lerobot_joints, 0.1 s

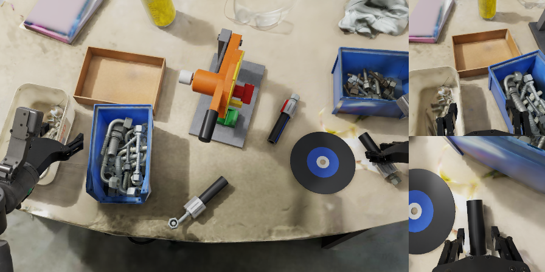R joints 30 61 -45 -68 44 38 42, 468 -400 26, 35 39 -85, 46 -86 -20, 40. L joints 8 25 -18 -117 -10 56 -33, 466 308 153, 77 -26 -58, -30 -95 3, 72. Camera 118 9 1100, 34 0 -94, 0 -100 0
{"right_j1.pos": 30.4, "right_j2.pos": 61.3, "right_j3.pos": -44.6, "right_j4.pos": -67.5, "right_j5.pos": 43.9, "right_j6.pos": 38.0, "right_j7.pos": 42.3, "right_grip.pos": 56, "left_j1.pos": 8.2, "left_j2.pos": 24.5, "left_j3.pos": -17.7, "left_j4.pos": -116.7, "left_j5.pos": -10.3, "left_j6.pos": 56.4, "left_j7.pos": -33.0, "left_grip.pos": 100}

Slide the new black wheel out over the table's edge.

{"right_j1.pos": 30.3, "right_j2.pos": 61.2, "right_j3.pos": -44.5, "right_j4.pos": -67.9, "right_j5.pos": 44.1, "right_j6.pos": 38.5, "right_j7.pos": 42.0, "right_grip.pos": 58, "left_j1.pos": 8.2, "left_j2.pos": 24.5, "left_j3.pos": -17.7, "left_j4.pos": -116.7, "left_j5.pos": -10.3, "left_j6.pos": 56.4, "left_j7.pos": -33.0, "left_grip.pos": 100}
